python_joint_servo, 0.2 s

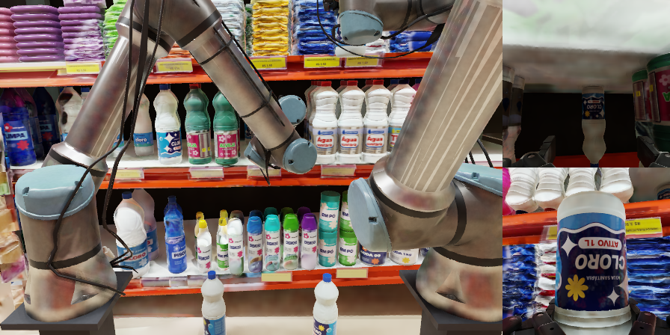R joints 100 -120 125 -173 -111 4, 431 -237 1028, 96 -20 -19, 20 98 0, 72. L joints 26 -58 110 -193 -21 -37, 606 -24 716, 96 16 -22, -16 99 1, 87. Camera -562 -4 861, 97 4 -24, 3 -100 -3
right.servo_j([1.739, -2.093, 2.181, -3.025, -1.940, 0.078])
right.gripper.move(0.072)
left.servo_j([0.450, -1.015, 1.928, -3.375, -0.366, -0.641])
left.gripper.move(0.087)

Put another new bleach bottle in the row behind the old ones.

right.gripper.move(0.033)
left.servo_j([0.263, -1.229, 2.199, -2.942, -0.302, -1.149])
